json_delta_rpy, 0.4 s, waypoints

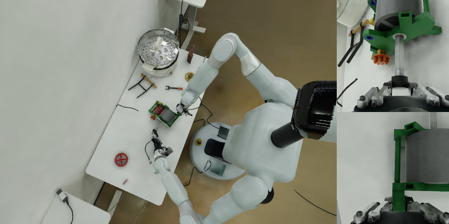R 423 -82 46, 8 24 -97, 95 -30 1, 20. L 548 105 46, 49 -65 -57, -64 18 -75, 28. Camera 390 213 1336, 9 -21 -97, -93 -37 0

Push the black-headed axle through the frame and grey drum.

{"right": {"position": {"x": -0.1, "y": 0.4, "z": 0.0}, "rotation": {"roll": -0.3, "pitch": -0.7, "yaw": 0.1}, "grip": 0.00}, "left": {"position": {"x": -3.8, "y": -11.4, "z": 0.3}, "rotation": {"roll": -1.4, "pitch": -3.5, "yaw": -1.0}, "grip": 0.00}}
